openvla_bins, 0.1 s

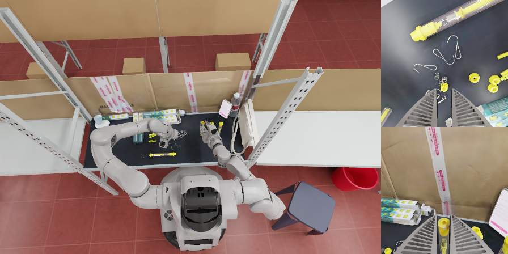R 81 -24 1453, -28 -56 78, 95 -25 16, 22. L -113 62 1547, 13 16 98, -93 -33 17, 26. Camera 1453, 0 -46 -89

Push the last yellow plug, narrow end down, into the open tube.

128 129 130 128 128 128 33 128 128 128 128 128 128 60
